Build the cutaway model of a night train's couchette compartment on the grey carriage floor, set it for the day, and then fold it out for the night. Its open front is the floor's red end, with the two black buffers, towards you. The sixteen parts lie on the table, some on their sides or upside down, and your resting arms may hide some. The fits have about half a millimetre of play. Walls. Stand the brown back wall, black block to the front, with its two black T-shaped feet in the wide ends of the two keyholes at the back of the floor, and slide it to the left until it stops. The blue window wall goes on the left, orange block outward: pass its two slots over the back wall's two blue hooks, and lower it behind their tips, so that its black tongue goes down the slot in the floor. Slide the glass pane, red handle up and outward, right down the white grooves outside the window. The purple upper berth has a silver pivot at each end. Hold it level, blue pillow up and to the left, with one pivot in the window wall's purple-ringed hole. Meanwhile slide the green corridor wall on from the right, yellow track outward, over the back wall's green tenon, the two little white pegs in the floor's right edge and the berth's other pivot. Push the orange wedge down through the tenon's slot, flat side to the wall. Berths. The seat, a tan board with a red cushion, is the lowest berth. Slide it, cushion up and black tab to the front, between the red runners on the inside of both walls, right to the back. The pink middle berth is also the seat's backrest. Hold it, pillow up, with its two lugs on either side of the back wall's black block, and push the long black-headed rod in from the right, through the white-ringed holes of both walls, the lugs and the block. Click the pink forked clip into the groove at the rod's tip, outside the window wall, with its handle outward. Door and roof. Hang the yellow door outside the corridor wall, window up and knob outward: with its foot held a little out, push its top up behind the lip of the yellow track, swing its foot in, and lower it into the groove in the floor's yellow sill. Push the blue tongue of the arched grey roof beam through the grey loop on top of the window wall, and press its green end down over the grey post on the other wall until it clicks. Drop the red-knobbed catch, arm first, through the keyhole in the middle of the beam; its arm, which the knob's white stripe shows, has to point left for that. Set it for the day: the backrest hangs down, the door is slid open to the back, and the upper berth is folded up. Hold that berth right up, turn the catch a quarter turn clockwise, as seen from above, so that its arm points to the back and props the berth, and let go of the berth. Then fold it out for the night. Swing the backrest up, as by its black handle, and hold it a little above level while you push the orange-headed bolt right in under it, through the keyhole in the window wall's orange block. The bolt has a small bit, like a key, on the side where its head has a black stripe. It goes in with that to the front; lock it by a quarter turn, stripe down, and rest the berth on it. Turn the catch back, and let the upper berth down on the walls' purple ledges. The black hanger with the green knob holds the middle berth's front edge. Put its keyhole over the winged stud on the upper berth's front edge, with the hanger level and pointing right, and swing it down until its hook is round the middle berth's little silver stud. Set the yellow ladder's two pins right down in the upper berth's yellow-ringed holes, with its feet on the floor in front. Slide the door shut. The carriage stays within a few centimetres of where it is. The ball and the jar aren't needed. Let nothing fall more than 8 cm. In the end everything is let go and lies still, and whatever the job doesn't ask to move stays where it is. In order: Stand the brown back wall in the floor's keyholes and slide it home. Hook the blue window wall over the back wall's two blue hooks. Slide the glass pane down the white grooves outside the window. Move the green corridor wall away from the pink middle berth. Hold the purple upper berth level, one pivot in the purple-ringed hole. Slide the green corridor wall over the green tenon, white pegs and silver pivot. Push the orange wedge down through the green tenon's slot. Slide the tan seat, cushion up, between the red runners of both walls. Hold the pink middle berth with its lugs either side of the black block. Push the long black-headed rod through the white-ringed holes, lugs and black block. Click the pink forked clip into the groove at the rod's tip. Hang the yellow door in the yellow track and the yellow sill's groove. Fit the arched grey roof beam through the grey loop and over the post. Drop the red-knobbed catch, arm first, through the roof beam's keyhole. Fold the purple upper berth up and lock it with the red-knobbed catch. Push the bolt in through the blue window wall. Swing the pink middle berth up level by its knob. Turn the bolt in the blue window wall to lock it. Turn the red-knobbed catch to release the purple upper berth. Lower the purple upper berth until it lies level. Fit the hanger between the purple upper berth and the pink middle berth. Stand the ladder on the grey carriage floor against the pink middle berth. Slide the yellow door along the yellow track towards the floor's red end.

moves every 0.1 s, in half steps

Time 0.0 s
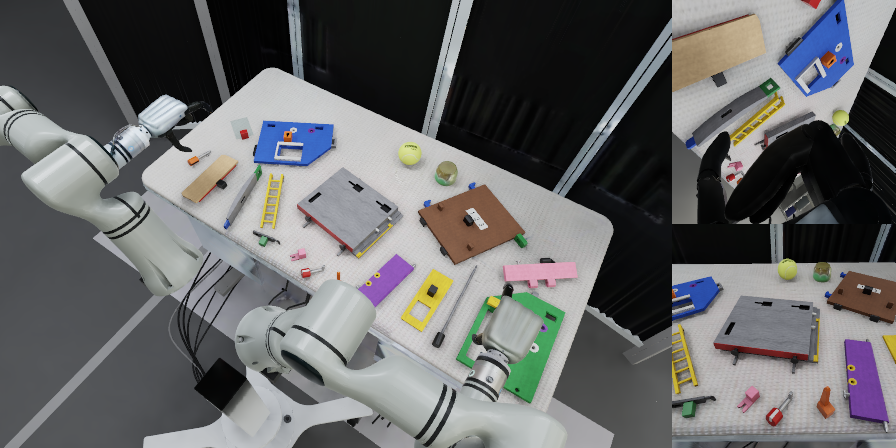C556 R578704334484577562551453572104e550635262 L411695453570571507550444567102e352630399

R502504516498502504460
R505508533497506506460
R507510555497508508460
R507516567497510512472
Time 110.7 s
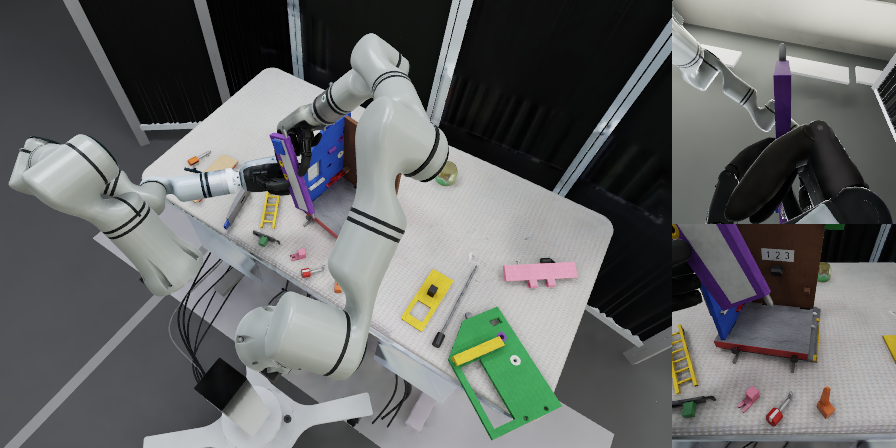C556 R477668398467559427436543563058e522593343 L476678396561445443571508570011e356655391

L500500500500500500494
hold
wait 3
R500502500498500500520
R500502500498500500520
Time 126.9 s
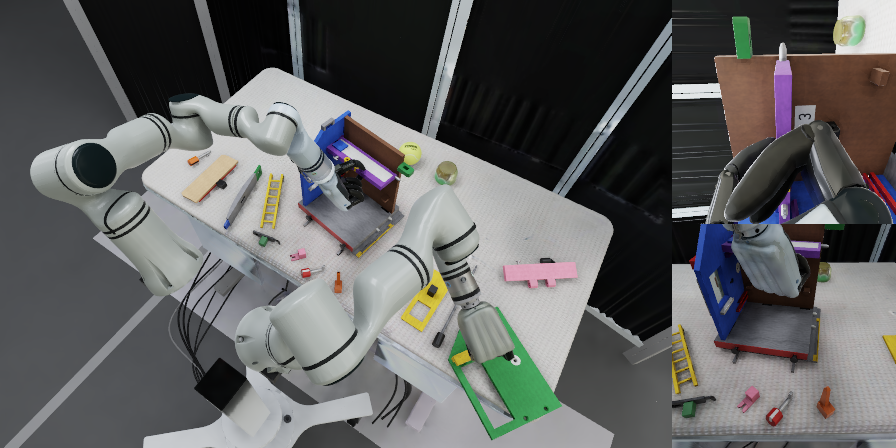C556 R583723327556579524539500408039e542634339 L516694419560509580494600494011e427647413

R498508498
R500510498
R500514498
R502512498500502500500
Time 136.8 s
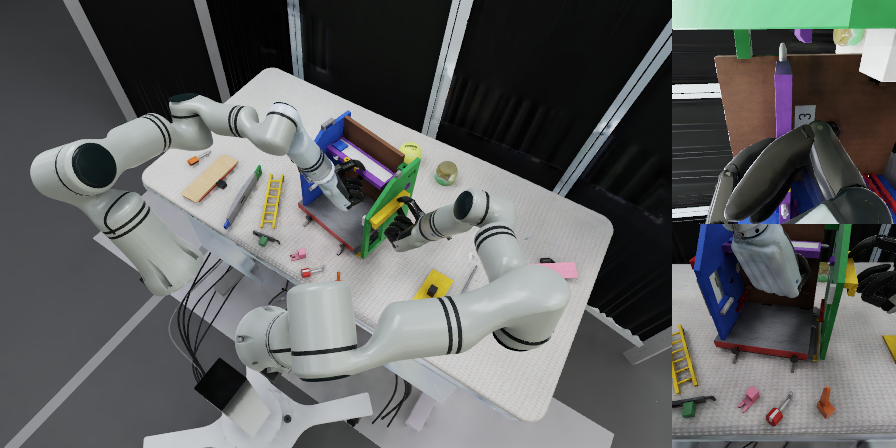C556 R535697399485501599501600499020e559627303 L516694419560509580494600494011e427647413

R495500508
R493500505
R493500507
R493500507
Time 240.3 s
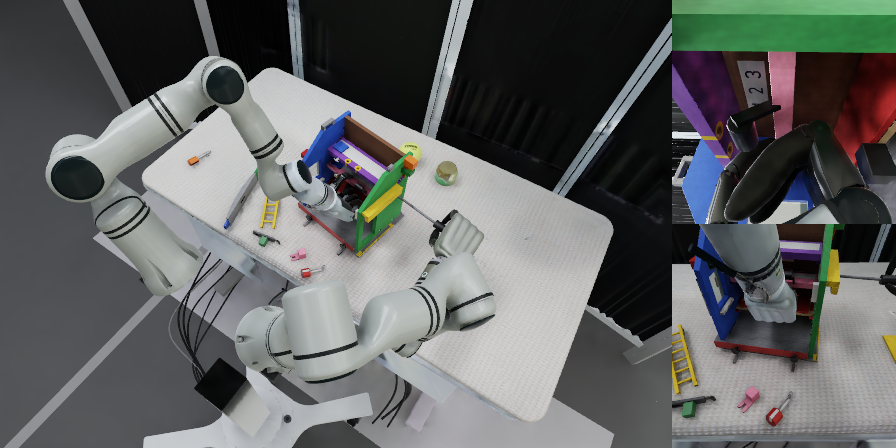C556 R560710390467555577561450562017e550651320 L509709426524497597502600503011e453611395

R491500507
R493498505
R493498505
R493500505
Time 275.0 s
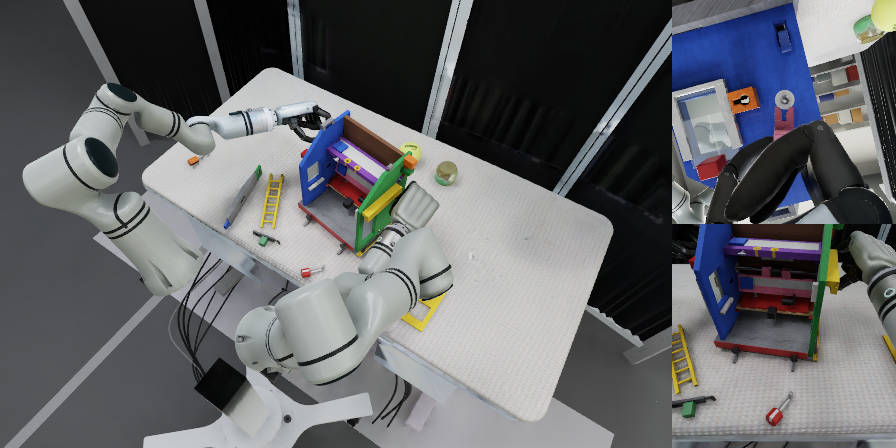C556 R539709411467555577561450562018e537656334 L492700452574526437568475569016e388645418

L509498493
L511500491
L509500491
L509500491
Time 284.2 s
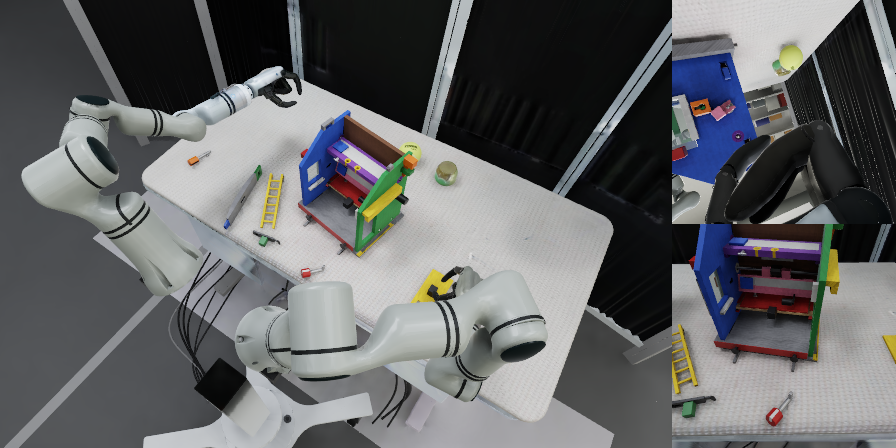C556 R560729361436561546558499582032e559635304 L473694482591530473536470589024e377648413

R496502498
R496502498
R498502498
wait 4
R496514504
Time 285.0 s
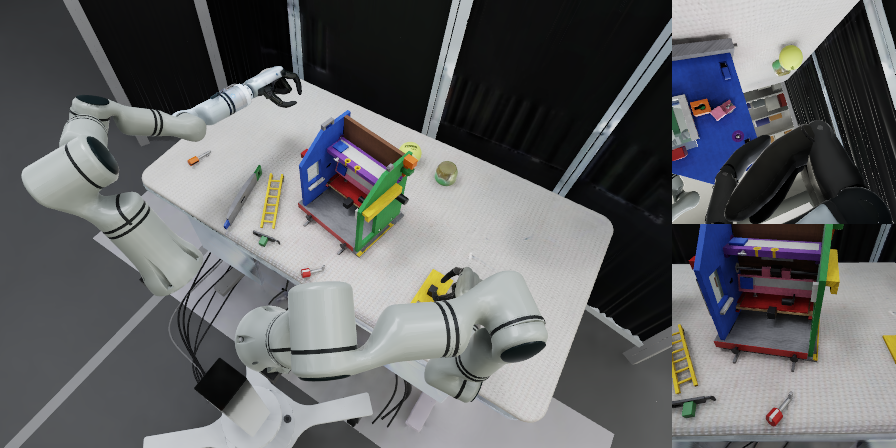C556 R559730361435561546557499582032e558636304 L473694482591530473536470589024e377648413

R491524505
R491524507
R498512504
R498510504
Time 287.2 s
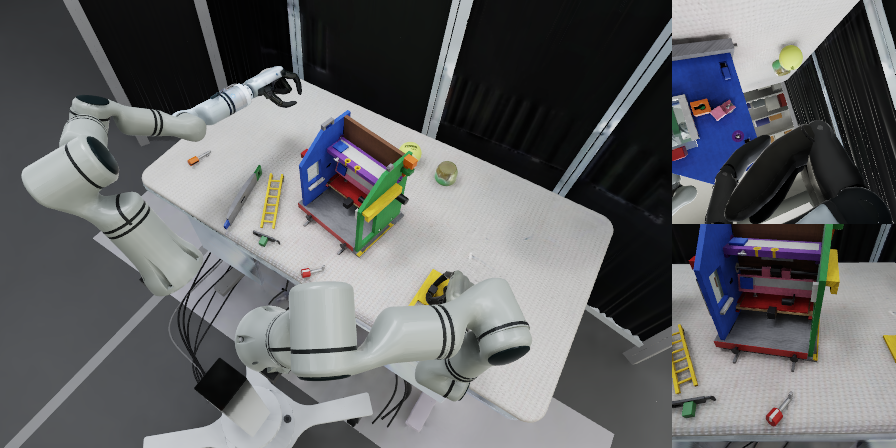C556 R557737363435561546557500582019e557643305 L473694482591530473536470589024e377648413

R500480500
R502466502500502502490
R502456502500506504490
R503462506499512512490
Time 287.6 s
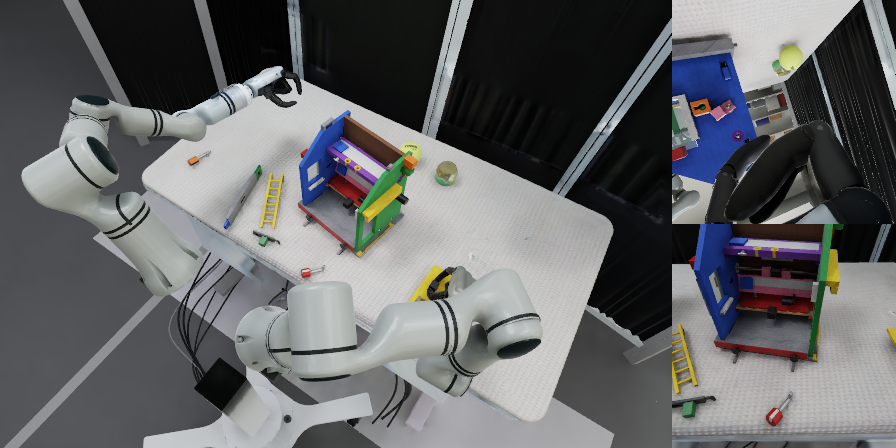C556 R556730363434559548560502580019e558636306 L473694482591530473536470589025e377648413

R503472512498516522490
R501484514495520528490
R499492514495524528490
R499494514495526530490
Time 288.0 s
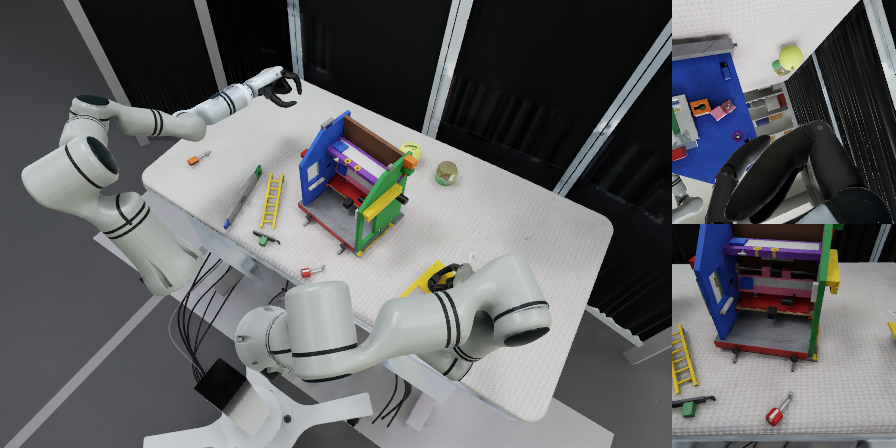C556 R556727366432547557570517569019e558629307 L473694482591530473536470589025e377648413

R498492516495524532490
R500492516495524530490
R499492514497524530490
R499492510497526530490
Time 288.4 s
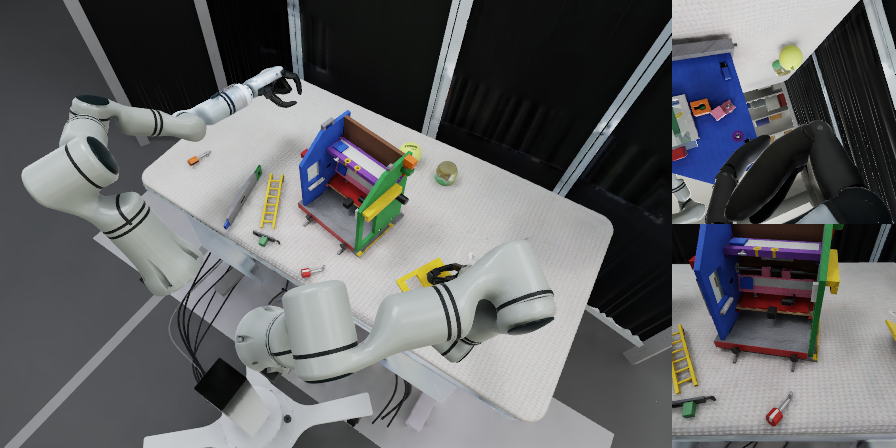C556 R556726369435533568575536555019e558624309 L473694482591530473536470589025e377648413

R499492508495526528490
R499492510495526528490
R501492510497528530490
R501492510497528530490
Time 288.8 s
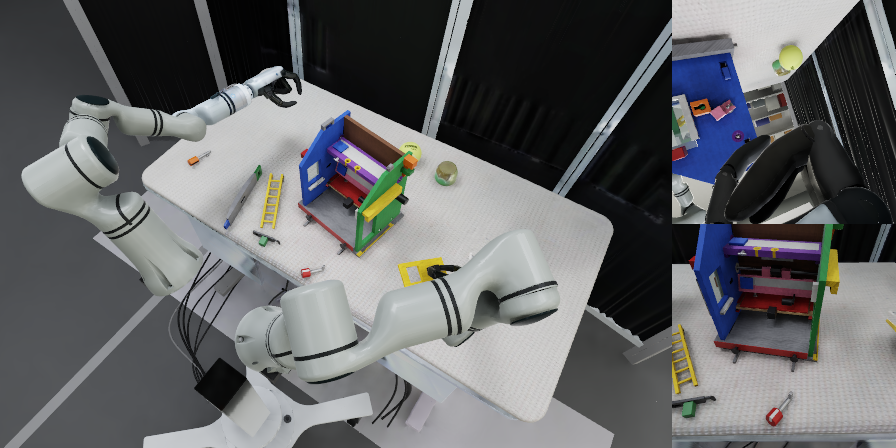C556 R556724371444522580575553539019e557619310 L473694482591530473536470589025e377648413

R499494508495526528490
R497492510495526528490
R499492510497528530490
R499492510497528530490
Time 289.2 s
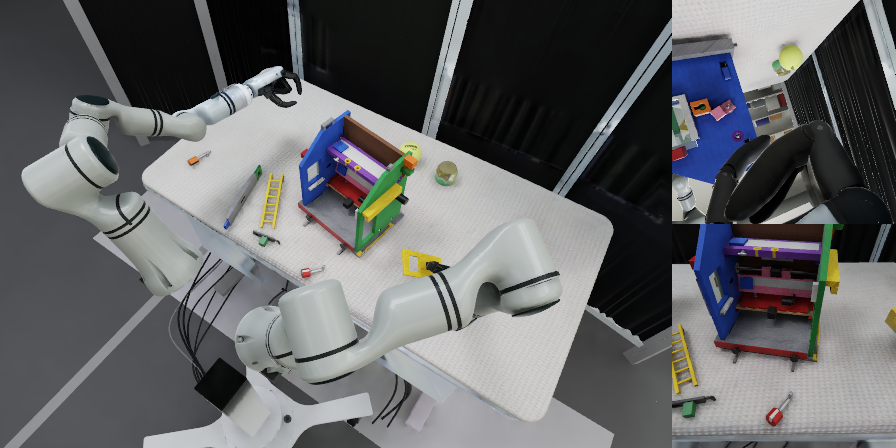C556 R556722372459513590567572520019e556614311 L473694482591530473536470589025e377648413

R501492508495526528490
R501490510495526528490
R503490510497528528490
R501492510497528528490
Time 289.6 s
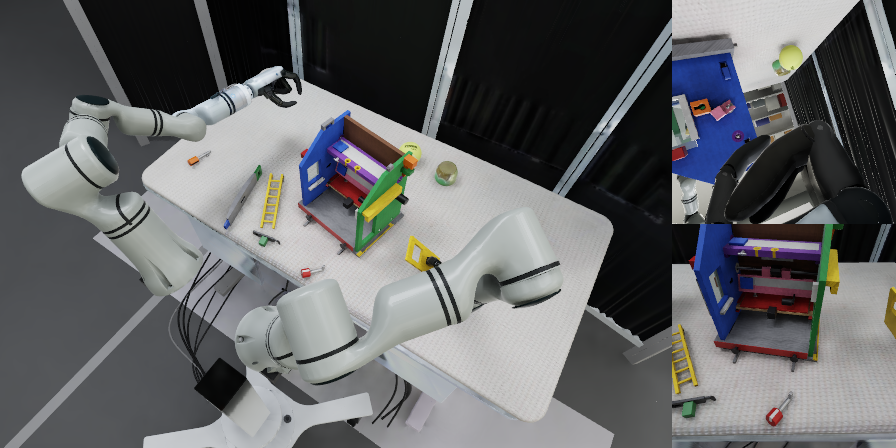C556 R555721374473509596555583508019e555611312 L473694482591530473536470589025e377648413

R501492508497526528490
R501492510497526528490
R503492510497528528490
R501492510495528530490
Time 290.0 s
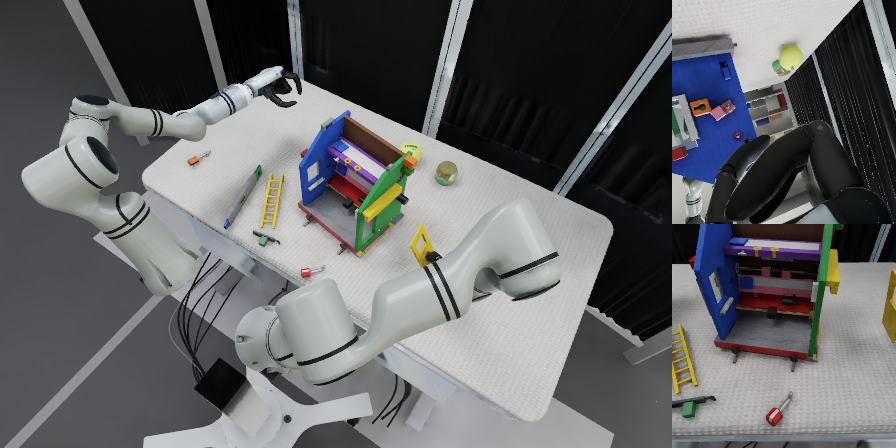C556 R555719376491507599537593497019e554609314 L473694482591530473536470589025e377648413

R501492508495526530490
R501492508497526528490
R501494508497526528490
R495500514496520522490
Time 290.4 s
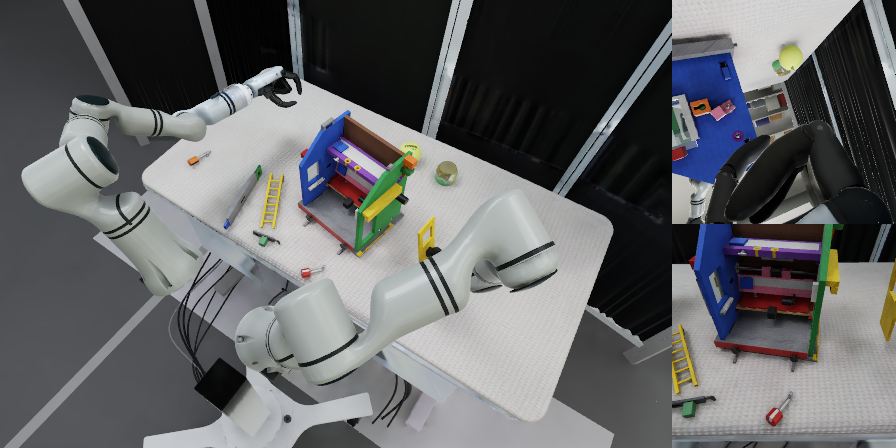C556 R555718378508509599516598489018e553607316 L473694482591530473536470589025e377648413

R486506519496516516490
R478512520499508508490
R480514518
R486512517
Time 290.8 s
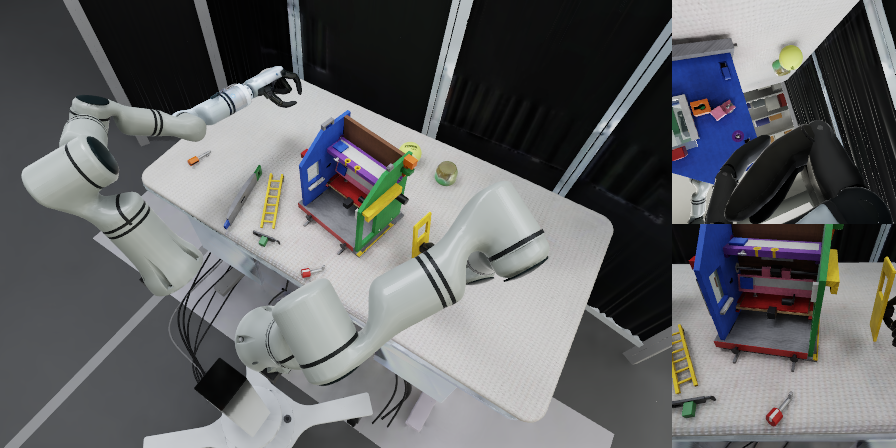C556 R552720382513511599510599488018e552608320 L473694482591530473536470589025e377648413

R487510513
R493508509
R495506508
R493506509
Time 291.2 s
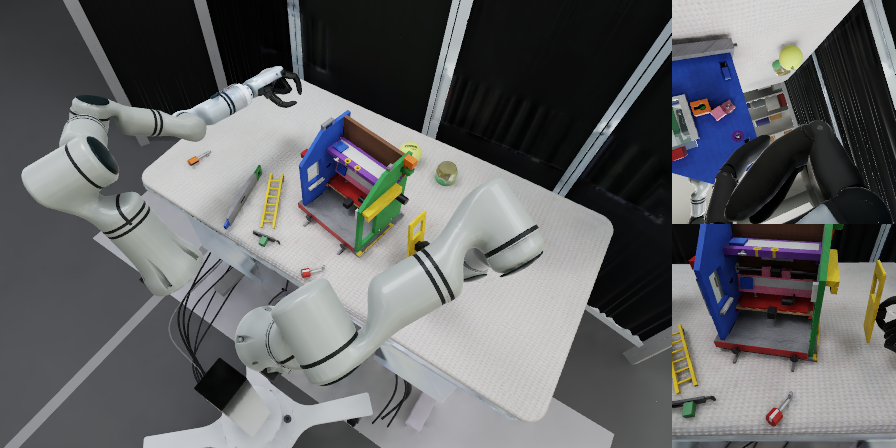C556 R550721384513511599510599488018e551610322 L473694482591530473536470589025e377648413

R493508509
R491508509
R497504506
R500502504
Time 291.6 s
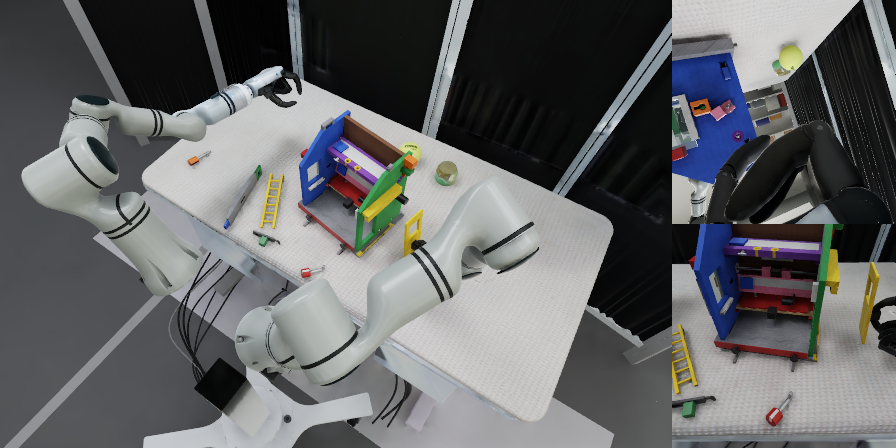C556 R548722385513511599510599488018e551611324 L473694482591530473536470589025e377648413

hold
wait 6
R496502504
R493502507
R493502505
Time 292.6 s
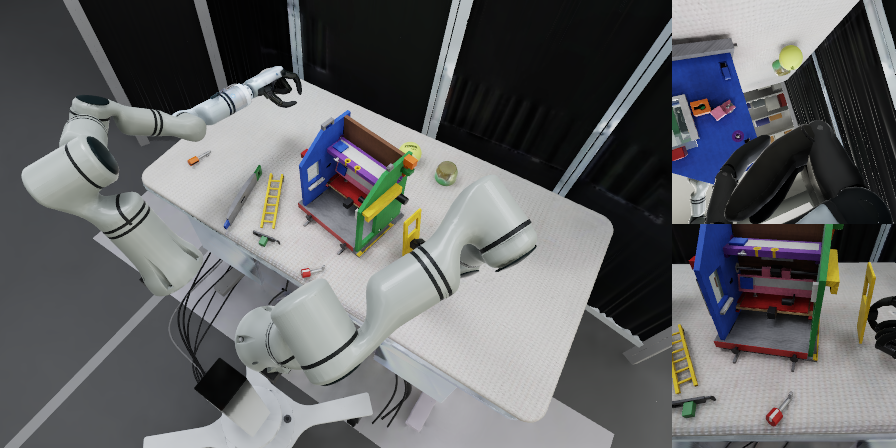C556 R547722386513511599510599488018e550611325 L473694482591530473536470589025e377648413

R493502505
R493502507
R491502509
R491504507
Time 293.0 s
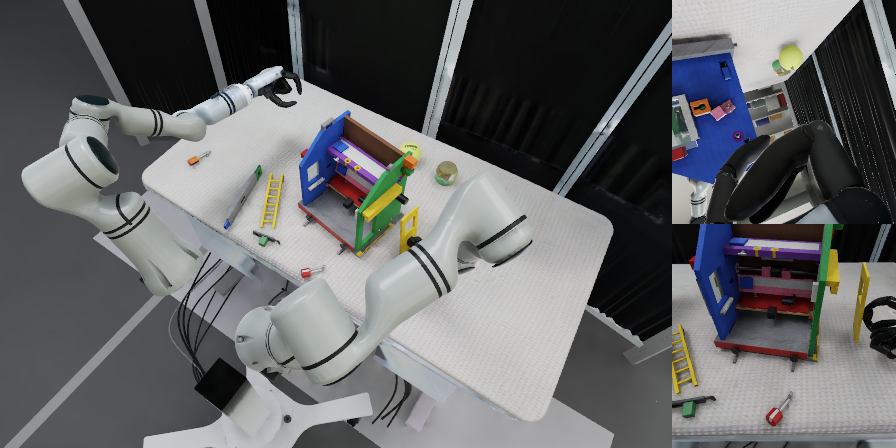C556 R546723388513511599510599488018e549611327 L473694482591530473536470589025e377648413

R491504507
R491504507
R491502507
R493502507
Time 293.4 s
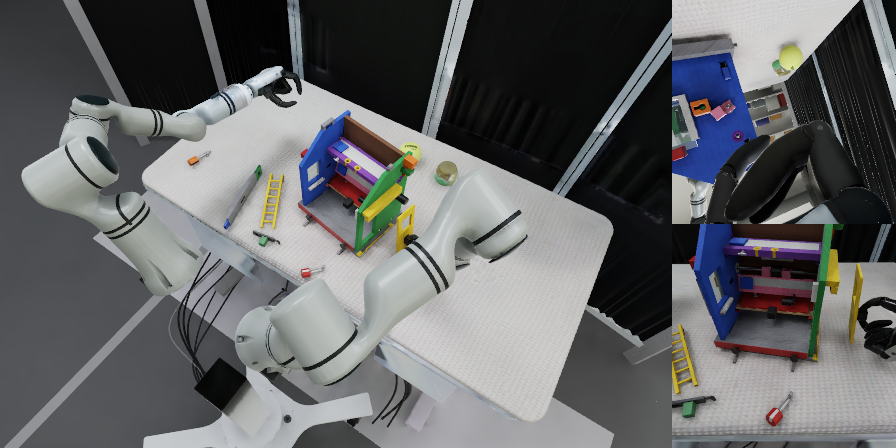C556 R544723390513511599510599488018e548612328 L473694482591530473536470589025e377648413

R493504507500498498490
R491504507
R491504509
R491502509
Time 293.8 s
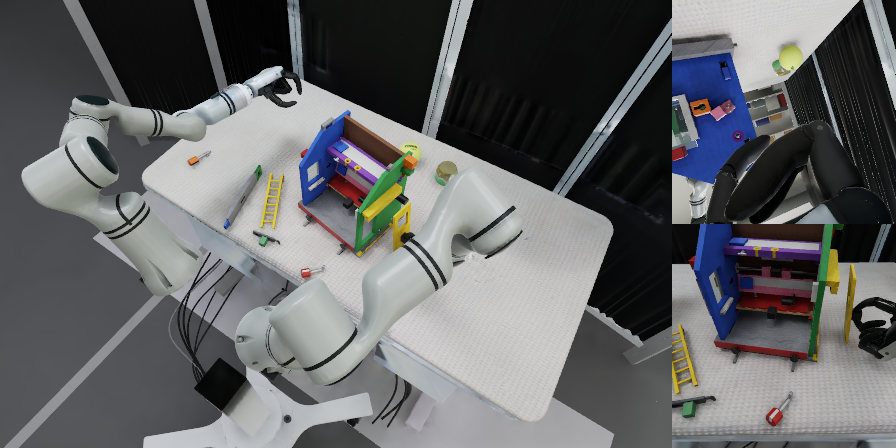C556 R542724392512510599511599488018e547612330 L473694482591530473536470589025e377648413

R491502507
R491504507
R491504507
R493502507
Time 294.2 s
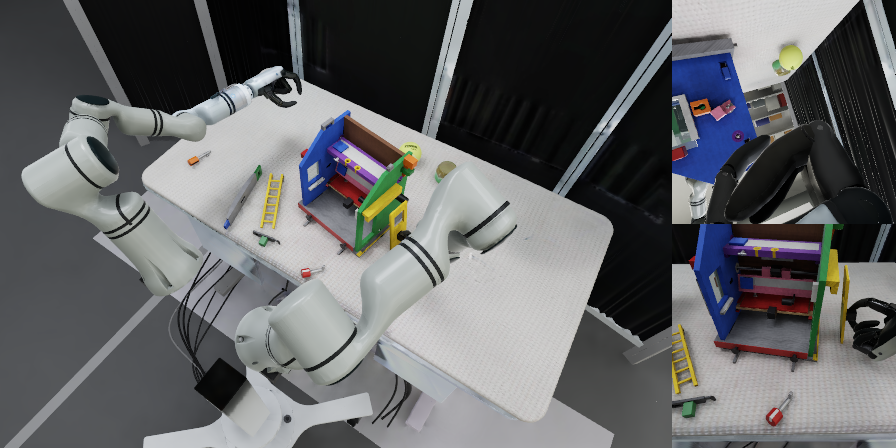C556 R540724393512510599511599488018e546613332 L473694482591530473536470589025e377648413

R493502507
R491504507
R491504507500500498490
R491502509
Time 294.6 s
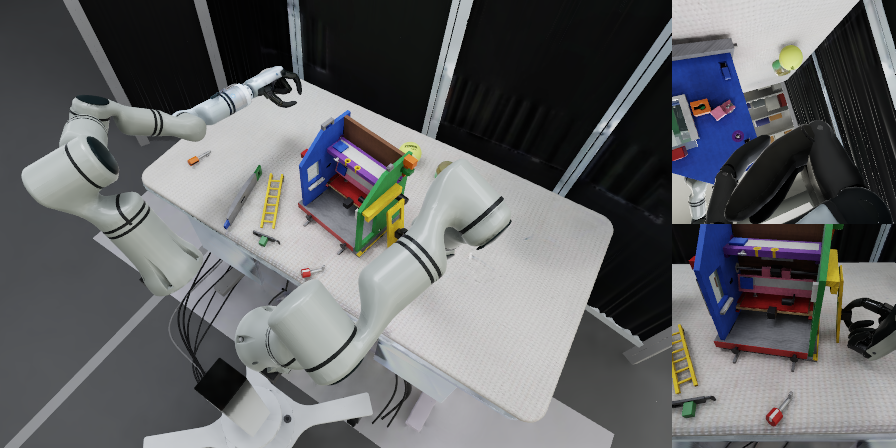C556 R539725395513510599512599489018e545613334 L473694482591530473536470589025e377648413

R491502507
R489502505
R491502507
R493502505
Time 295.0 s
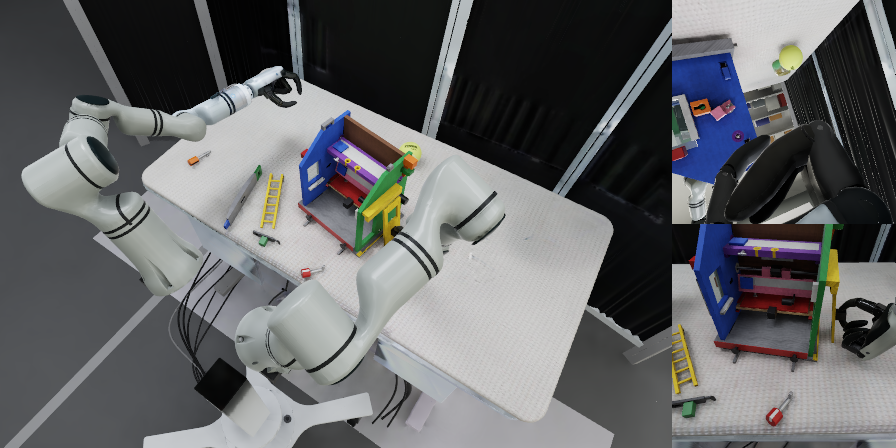C556 R537725397512510599512599489018e543613336 L473694482591530473536470589025e377648413

R495502506
R493500507
R493500505
R493502505
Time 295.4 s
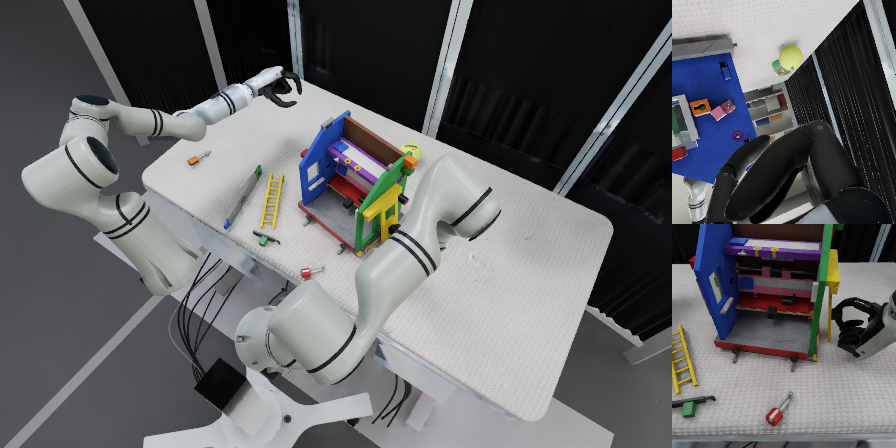C556 R535725398513510599512599489018e542613337 L473694482591530473536470589025e377648413

R493502505
R493500505
R496498504
R498498504
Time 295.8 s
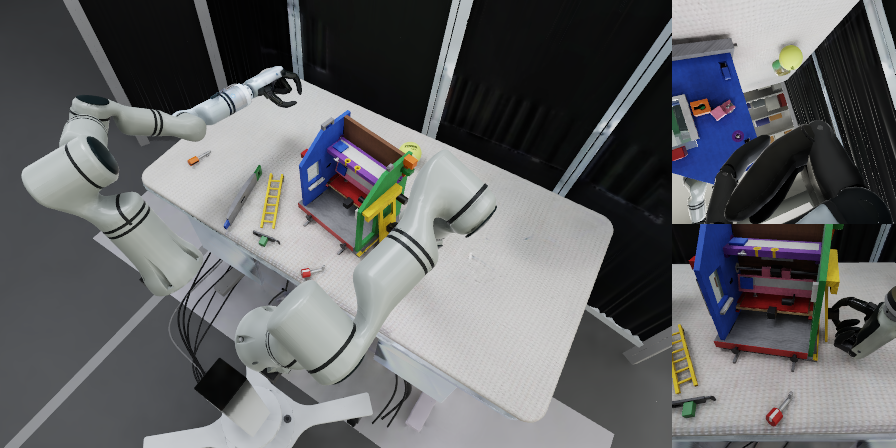C556 R534725400513510599512599489018e541613338 L473694482591530473536470589025e377648413

R498496502502498502490
R498494500
R500492500
R498492500
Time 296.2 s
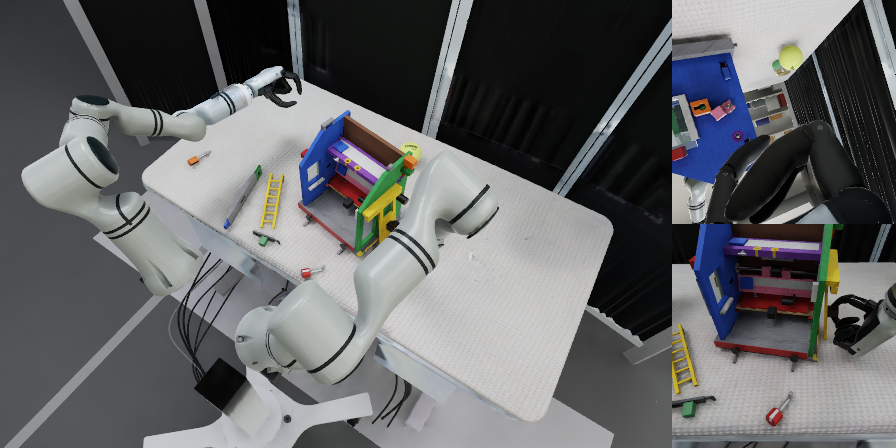C556 R534724400512509599511599490018e542613337 L473694482591530473536470589025e377648413

R496490500504500504490
R496490502505500507490
R496492500
R496496500
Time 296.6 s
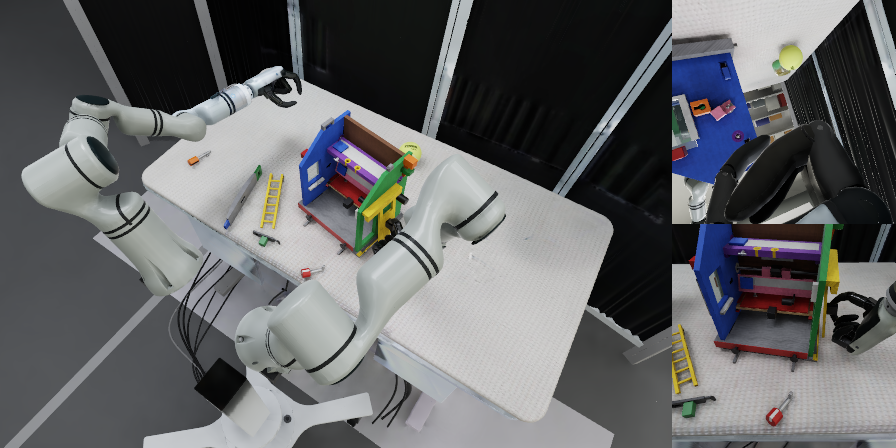C556 R534722400512507599509599492018e544613335 L473694482591530473536470589025e377648413

hold
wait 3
R496500502506498505490
R491500505511498507490
R493502507513500509490
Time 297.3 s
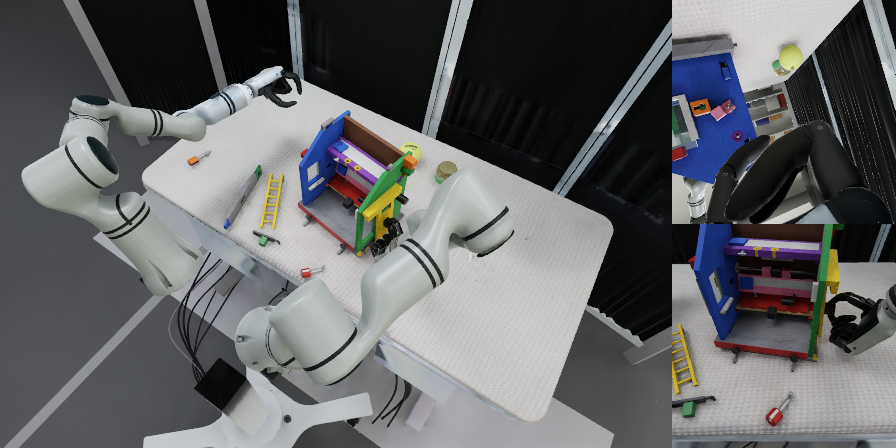C556 R532722401511502599505600497018e547616332 L473694482591530473536470589025e377648413

R493504505509500509490
R498506502505500507490
R500508502
R500508500
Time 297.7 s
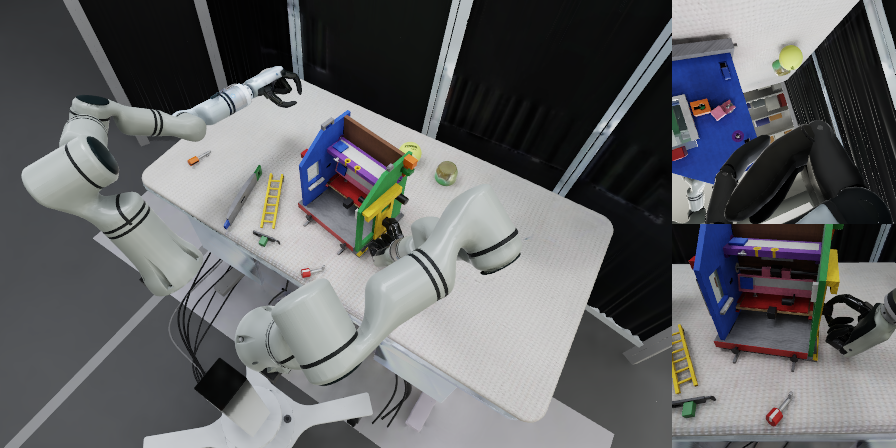C556 R532723402511499599502600501018e550620328 L473694482591530473536470589025e377648413

R498508500
R498508500
R498504500
R500500500
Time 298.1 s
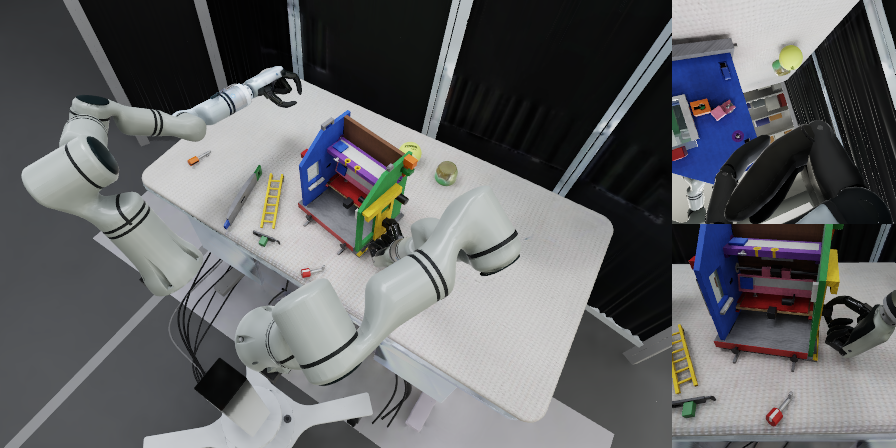C556 R532723402511499599501600501018e550621328 L473694482591530473536470589025e377648413

hold
R500498498
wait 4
R502500502
R504500504502498500490
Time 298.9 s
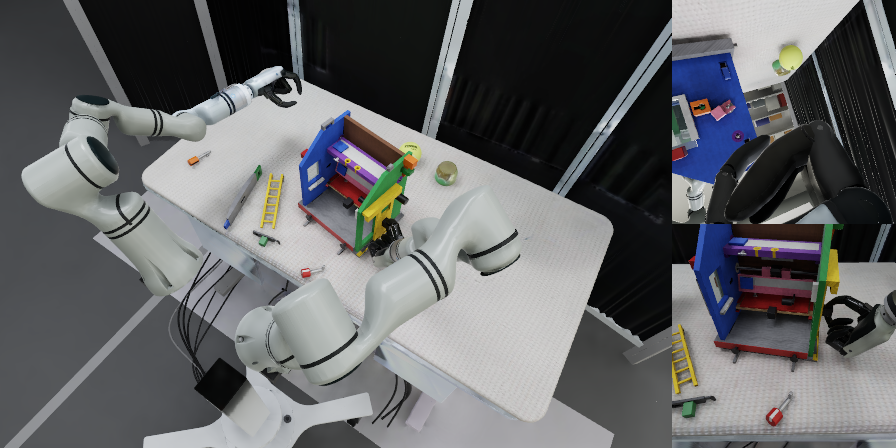C556 R532723402510499600502600501018e550621328 L473694482591530473536470589025e377648413

R505500507
R504502504
hold
hold
